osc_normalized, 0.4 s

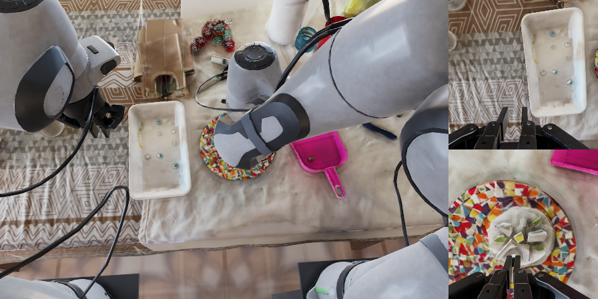R 374 -86 50, 0 0 -100, -87 -50 0, 6. L 346 221 206, 0 1 -100, -5 -100 -1, 21. Camera -3 -2 863, 41 -5 -91, -6 -100 2

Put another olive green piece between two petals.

[0.000, 0.002, 0.000, 0.000, 0.000, 0.000, 0.55, 0.000, 0.000, 0.000, 0.000, 0.000, 0.000, 0.52]
